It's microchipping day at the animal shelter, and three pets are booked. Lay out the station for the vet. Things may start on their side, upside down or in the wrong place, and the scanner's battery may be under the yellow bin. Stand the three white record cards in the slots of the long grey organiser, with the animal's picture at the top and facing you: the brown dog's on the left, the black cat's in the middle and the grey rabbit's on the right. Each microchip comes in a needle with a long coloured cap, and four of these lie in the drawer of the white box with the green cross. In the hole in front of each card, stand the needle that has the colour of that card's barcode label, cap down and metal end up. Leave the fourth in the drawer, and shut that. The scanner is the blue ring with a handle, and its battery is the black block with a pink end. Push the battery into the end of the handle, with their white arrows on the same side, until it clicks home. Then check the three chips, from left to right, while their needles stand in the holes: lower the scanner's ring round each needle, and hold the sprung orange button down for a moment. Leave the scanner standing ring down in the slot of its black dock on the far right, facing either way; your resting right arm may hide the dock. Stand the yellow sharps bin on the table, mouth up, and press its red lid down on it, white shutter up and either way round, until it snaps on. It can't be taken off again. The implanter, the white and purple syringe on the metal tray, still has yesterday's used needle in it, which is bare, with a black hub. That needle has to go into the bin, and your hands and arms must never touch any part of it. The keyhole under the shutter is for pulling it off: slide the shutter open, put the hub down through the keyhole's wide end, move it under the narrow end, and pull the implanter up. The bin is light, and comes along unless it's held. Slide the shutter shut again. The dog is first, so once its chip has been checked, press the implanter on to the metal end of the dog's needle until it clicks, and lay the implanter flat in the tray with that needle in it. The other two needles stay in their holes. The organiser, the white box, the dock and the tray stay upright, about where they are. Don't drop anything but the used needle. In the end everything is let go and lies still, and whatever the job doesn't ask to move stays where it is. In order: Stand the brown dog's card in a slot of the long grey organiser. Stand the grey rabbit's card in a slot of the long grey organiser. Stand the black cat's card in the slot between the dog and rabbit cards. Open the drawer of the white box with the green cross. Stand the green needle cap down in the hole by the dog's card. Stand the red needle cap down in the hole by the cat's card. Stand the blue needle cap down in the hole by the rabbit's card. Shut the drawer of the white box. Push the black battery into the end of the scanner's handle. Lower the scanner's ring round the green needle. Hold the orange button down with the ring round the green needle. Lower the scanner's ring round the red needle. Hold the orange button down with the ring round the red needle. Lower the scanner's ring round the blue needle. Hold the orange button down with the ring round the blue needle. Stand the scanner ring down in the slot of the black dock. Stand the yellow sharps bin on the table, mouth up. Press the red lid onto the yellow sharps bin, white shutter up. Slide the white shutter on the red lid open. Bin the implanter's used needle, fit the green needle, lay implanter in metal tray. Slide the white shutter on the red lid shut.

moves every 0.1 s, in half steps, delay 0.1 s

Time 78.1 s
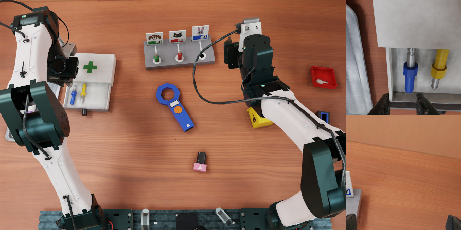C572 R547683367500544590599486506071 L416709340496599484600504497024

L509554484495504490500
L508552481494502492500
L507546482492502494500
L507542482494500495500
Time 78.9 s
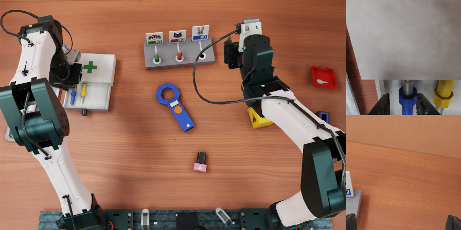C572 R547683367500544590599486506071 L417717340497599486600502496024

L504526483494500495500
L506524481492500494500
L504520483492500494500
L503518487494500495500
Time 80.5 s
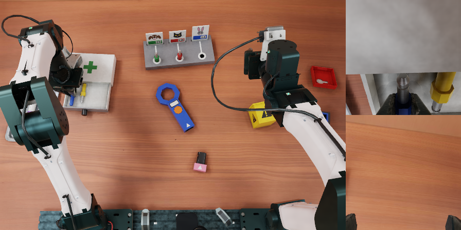C572 R562679352506556583599487501071 L418715336501598479600498496014

R528508442483498501500 L530360523531506513500
R515508458487496502500 L550348524540508518500
R510506467493496502500 L565342526546510520500
R504504477496496502500 L583372523547512524500
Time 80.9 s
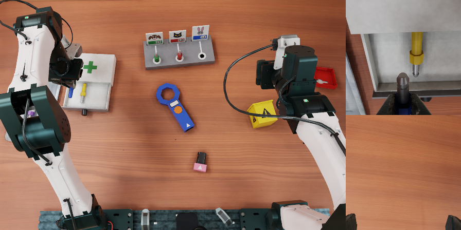C572 R567680346506563577599488501071 L425699339496600492599503490014

R500504482 L591408517545512527500
R497506485 L615446522549510531500
R499504486 L633464529557508535500
R500504487 L643464535568504531500
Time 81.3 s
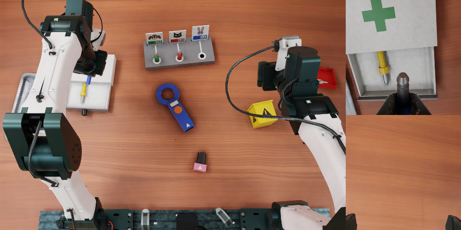C572 R567680345505564577599489502071 L446692345485597520596519481014

R500504487 L640458539577498526500
R499504489 L633454544582490517500
R501504493 L628454543583486510500
R501502496 L630452547585484499500
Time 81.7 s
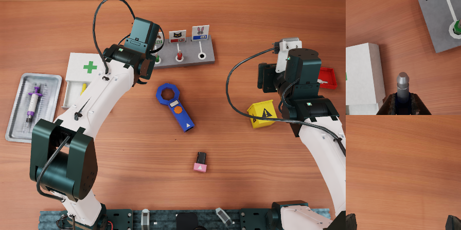C572 R567680344505564577599489503071 L475692355482578560593533486014

L630450547584482490500
L623460546576480481500
L615480540566480477500
L595502530552482476500
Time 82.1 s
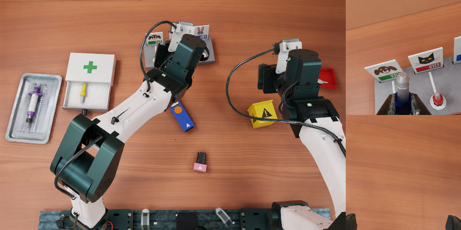C572 R567680344505564577599489503071 L502685366489543590598522502014

L582512524542484475500
L567530523535486474500
L562542523533488473500
L553552518529490475500
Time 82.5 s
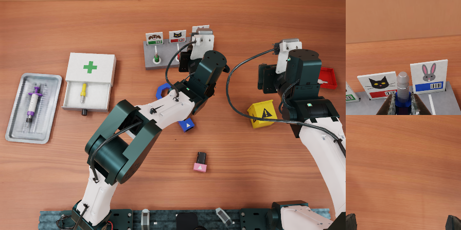C572 R567680344505564577599489503071 L515694370491525596599507508014

L545560515524492478500
L532544509516494484500
L522526505511494491500
L515498504509494492500
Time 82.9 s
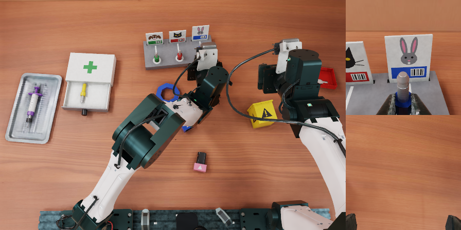C572 R567680344505564577599489503071 L519708371491520598600502509014

L515482504508494491500
L514480502506496492500
L513480500506496492500
L513480500505496494500
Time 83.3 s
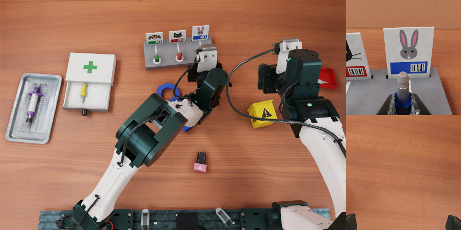C572 R567680343505564577599489503071 L519709372490519598600501510014

L513480500505496494500
L513480500505496494500
L513480500505496494500
L511482499505496494500
L506488500
L502494501
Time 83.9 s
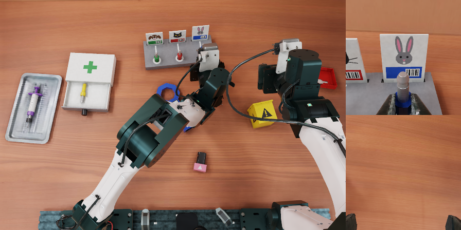C572 R567680343505564577599489503071 L521707372490517598599498511014

hold
hold
hold
hold
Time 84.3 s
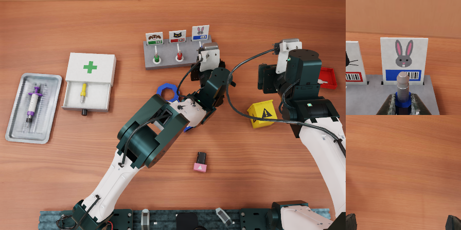C572 R567680343505564577599489503071 L521707372489517598599497512014

L500510500499502502500
L498516499497502503500
L498522499
L498524499496502505500
L500524500
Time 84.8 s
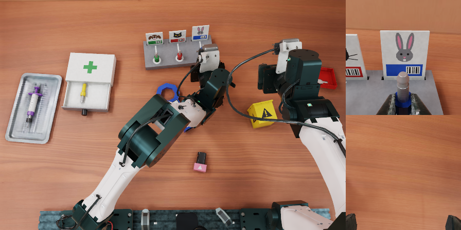C572 R567680343505564577599489503071 L520709372489518598599499512014

L502524501
L502528501
L502528501
L500516500
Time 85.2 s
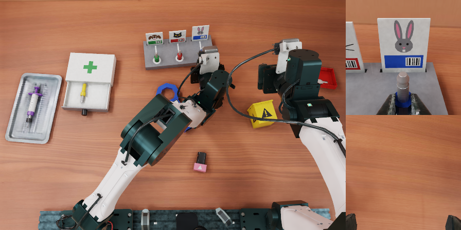C572 R567680343505564577599489503071 L521713372489519598599500512014

L500506500
hold
hold
L500502500502500501526
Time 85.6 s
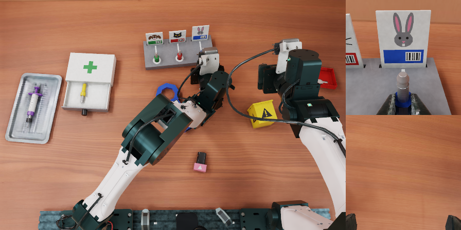C572 R567680343505564577599489503071 L521714372489519598599500512014

L500502500500500500526
L500502500499500502515
hold
hold
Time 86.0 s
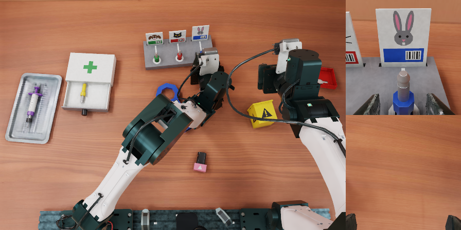C572 R567680343505564577599489503071 L521714372489519598599500512039

hold
L505492475
L507484451500502500500
L504468433
L497440429
L467418443499496502500
L438408456496494502500
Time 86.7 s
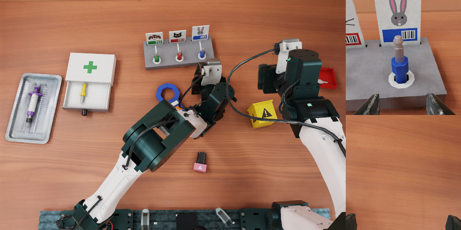C572 R567680343505564577599489503071 L522715362490522597600505509039

L407418458492492501500
L391438452486494498500
L362466443477498496500
L347480433472500490500
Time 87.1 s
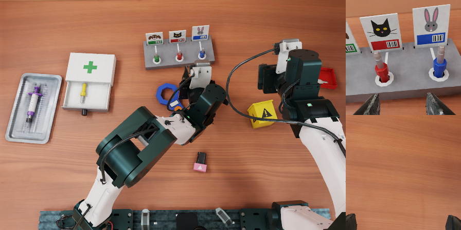C572 R567680343505564577599489503071 L505705352486531594599513511039

L344484428470504485500
L350486426470506483500
L355490424469508481500
L356496423467510483500
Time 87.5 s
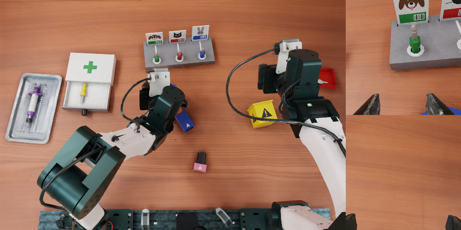C572 R567680343505564577599489503071 L480704342484547587599513511039

L360502421466512484500
L364506419465516489500
L372512416464520490500
L382516413461524491500
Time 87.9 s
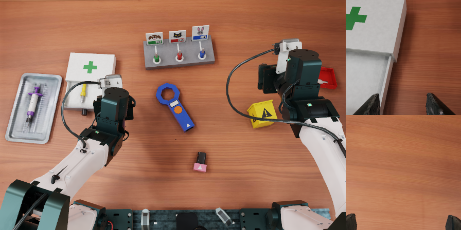C572 R567680343505564577599489503071 L447704327483568572599510513039

L411530419465528489500
L434536429472532487500
L465542449483534483500
L481546460490532481500
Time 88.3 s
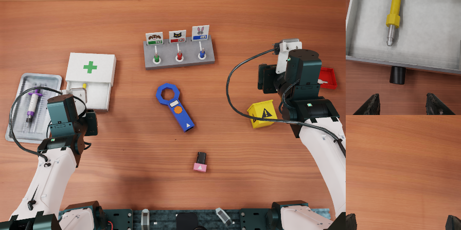C572 R567680343505564577599489503071 L430710316489581558599507509039

L508554488494530485500
L522558508498526487500
L525542532501518490500
L522528542501510493500
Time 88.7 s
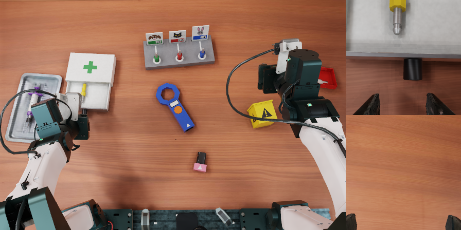C572 R567680343505564577599489503071 L427717316499583555600502498039

L516506558504506495500
L509486576510504498500
L504480579510500498500
L505482575508498496500
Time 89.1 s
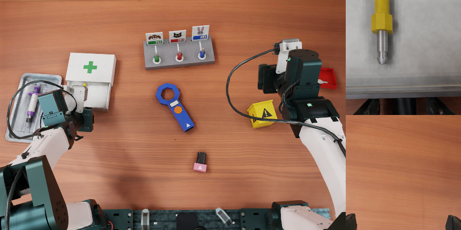C572 R567680343505564577599489503071 L428721324503584554600501494039

L505482575507496498500
L505482575507496498500
L504482569507496498500
L502484559507496498500
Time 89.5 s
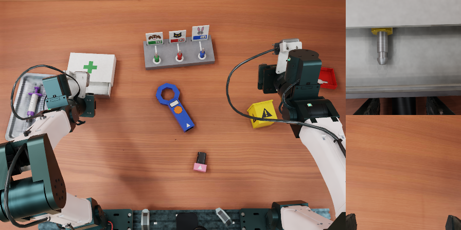C572 R567680343505564577599489503071 L429720337503583555600501494039

L502486547504496498500
L502488538
L503488531
L501490527
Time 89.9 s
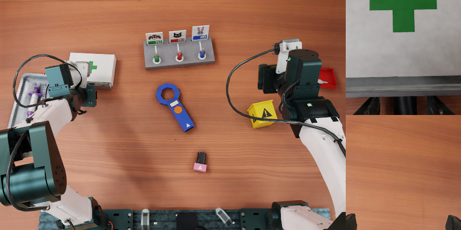C572 R567680343505564577599489503071 L429720342503583556600500495039

L503490518
L502490513
L504490508
L504490508
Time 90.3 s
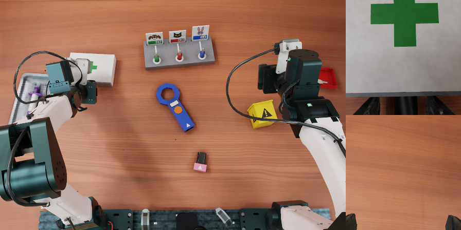C572 R567680343505564577599489503071 L429720344503583556600500495039

L504490508
L504490508
L502490507
L502490507
L502490507
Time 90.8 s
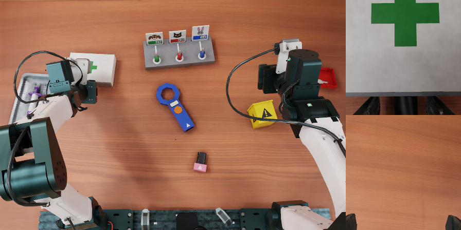C572 R567680343505564577599489503071 L429720344502583556600500496039

L502490507
L502492507
L500492506
L499494504
L499494504
L500494503
L500494503
L500496503
L500496503
L500496503
L500496503
L500496503
L500496503
hold
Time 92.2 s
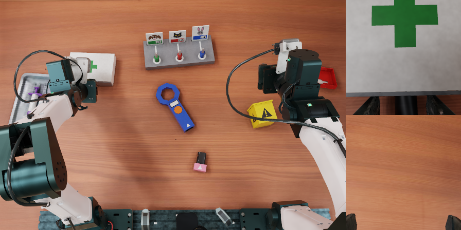C572 R567680343505564577599489503071 L429719345502583556600500496039

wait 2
R480504486497498500490 L496484483503500500540
R461508472496496502490 L494468466506500500540
R435524437486498504495 L498454453504500501536
R417538412479504506500 L505458441500502500518
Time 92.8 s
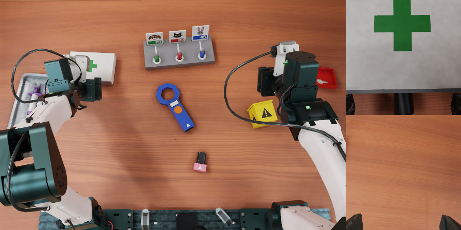C572 R562682339502567574599489507062 L430711346503578562600501495087

R412548394475512508500 L523478441485500496509
R416550389474520509500 L540492447477500491500
R421554386472526508500 L562500466472494490500
R424554386472530508500 L583490489477490491500
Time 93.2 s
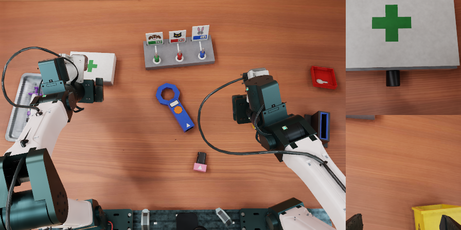C572 R545691318500581559599492510062 L435705340507582556600496494095

R425552387474532509500 L609492498469476490500
R425554387474534509500 L624504495458462491500
R422558387474536509500 L635518499450448491500
R420556388473538511500 L636530494443438493500
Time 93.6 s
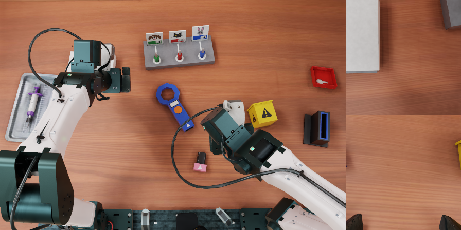C572 R532700296504591542600494505062 L461699342512590542599487500095

R427544404477540512500 L624534490443434496500
R429534417480540514500 L616530490446432496500
R438518440486534517500 L591536485452438501500
R448512453488528514500 L574546481458444504500
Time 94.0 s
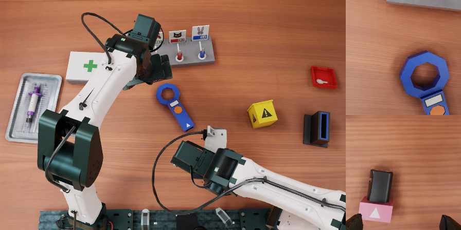C572 R522708281506595530600497492062 L485698342509598518595486528095

R462506468491522511500 L548558478465456507500
R467504477494516508500 L532564475470466511500
R473500488496510505500 L512560476476474513500
R478498495497506503500 L501554477480482512500
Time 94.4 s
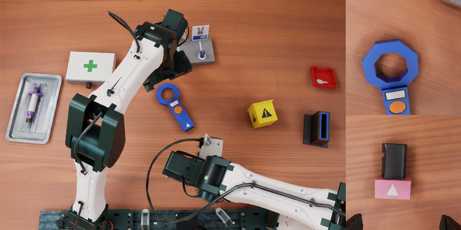C572 R519710276505597525599500484062 L495703342507599508588491546095

R483496499 L490544478484488513500
R484496500 L485540477484492513500
R486496501 L484538479485496511500
R486496501 L482538477487498512500
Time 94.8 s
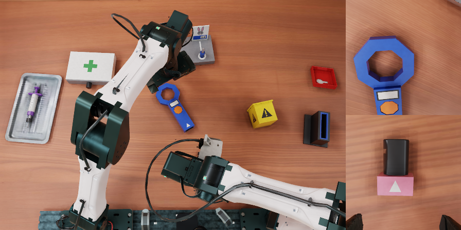C572 R518710276504597524598500482062 L496703342506600507586491550095

R489496501 L484540476486498514500
R493498499 L482540475484500513500
L486536480487500510500
L488524487492500509500
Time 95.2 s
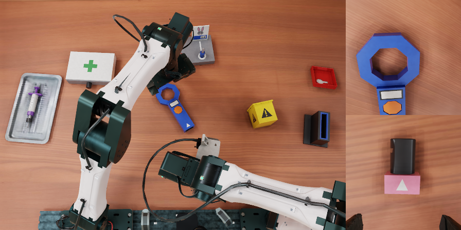C572 R517709276504597524598501482062 L495706340505600504586494551095

L488514490495500506500
L489510491498500506500
L492508494
L494504498
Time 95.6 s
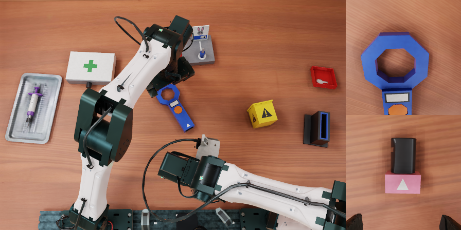C572 R517709276504597524598501482062 L494708339502600501586498551095

hold
hold
hold
hold
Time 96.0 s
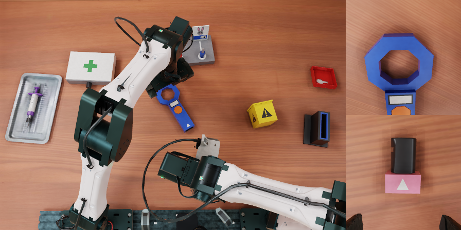C572 R517709276504597524598500482062 L493708339501600501586499551095

hold
R506522508501500498500 L495516496497498500500
R514544512500500494500 L491536492
R517558514 L491548492
R527566512498500493500 L493548499
R524558512 L495538506
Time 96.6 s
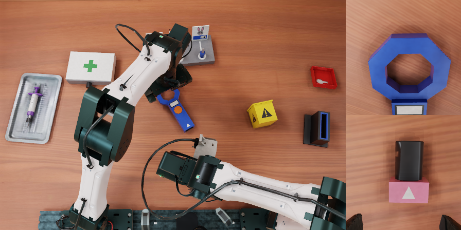C572 R516715278504597524598501482062 L492715336500600499586501551095

R522552511 L496536507
R519544508500498494500 L498534509
R518540507500498497500 L496534507500496500500
R520528504 L496530507
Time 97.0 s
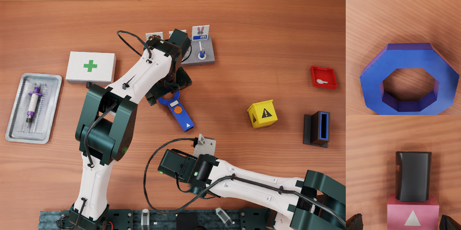C572 R515721279502597525598502482062 L493720337500600499586500551095

R523522501500498494500 L497526510
R521516500498498493500 L497516510
R521516500 L496510507
R518514500 L496506507
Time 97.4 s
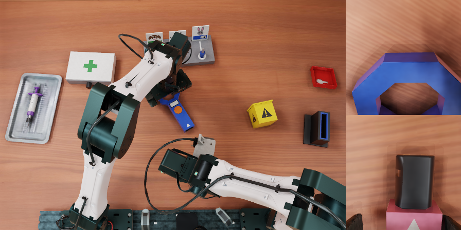C572 R516722280503597525598501483062 L493723337500600498586501551095

R518514500 L496504507
R516512500 L496504507
R511508499 L497504510
R506504500 L496504507
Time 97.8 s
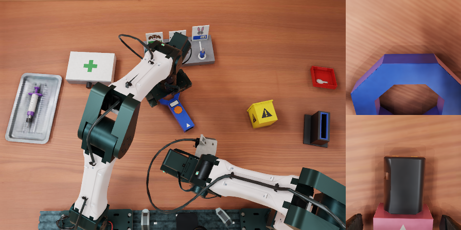C572 R518723280505597524599499483062 L493723337500600499586501551095

L499504504
hold
hold
hold
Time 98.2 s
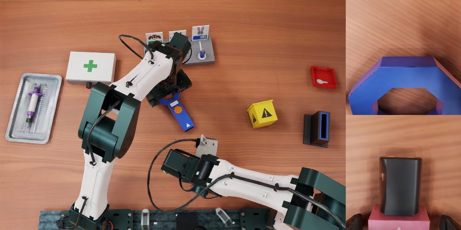C572 R518723280505597525599499483062 L493724337500600499586501552095

hold
R499500502502500501461 L500498503501500498465
R500500500500500500462 L499498502501500498465
R500498500500500500482 L499498502501500498483
R500498500500500500489 L498498499501500498489
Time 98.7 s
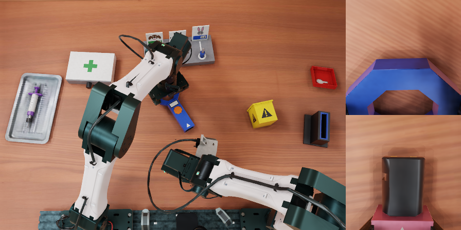C572 R518724280505597525599500483035 L493724338500600499586500552072

R500498500500500500489 L498498499501500498489
R500498500500500500489 L498498499501500498489
R496472502502502504490 L504470501504502498490
R490446505502504507490 L509442505505502497490
R484422513505486510490 L512408492507512498490
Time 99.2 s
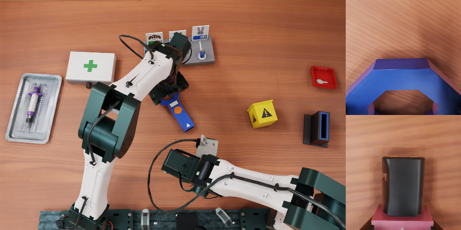C572 R520723279508597523598496483035 L493724337500600499586501552072

R467406524510468516490 L520376486511522499490
R460408529511438515490 L523368491517526499490
R460418532511416509490 L532372493521530497490
R460438535506420505490 L528398495519528496490
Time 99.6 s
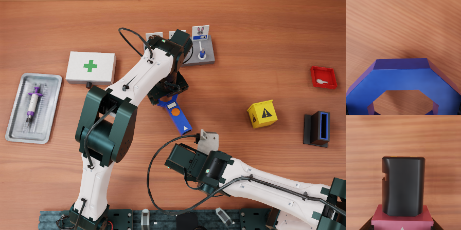C572 R518712282499596528600501499035 L492715333497600496589505546072

R460452535503430503490 L519420496515524497490
R463464529502450504490 L513438500511516496490
R462472523502464504490 L512444502511512496490
R468480513500478506490 L515444507512508495490
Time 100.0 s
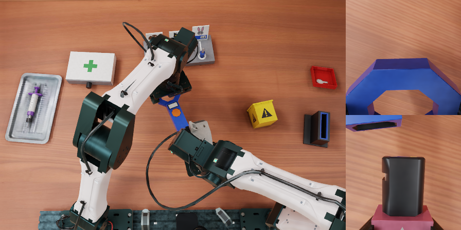C572 R515707287492596528595499530035 L493710332495600498592505538072

R472484508499486507490 L515444507512508495490
R475482505501492508490 L515446507512506495490
R474482506499496510490 L516448506512506495490
R474482506499496510490 L515454507511506493490
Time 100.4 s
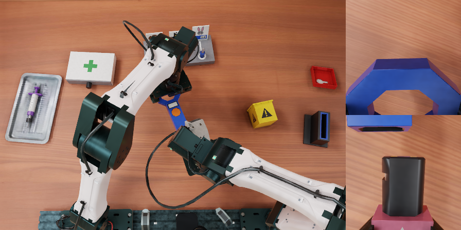C572 R515707288492596527594498534035 L494707332496600500593504537072

R474482506499498510490 L509468505507504495490
R479484503501498508490 L502486501
R487492502
R493496499 L500506497
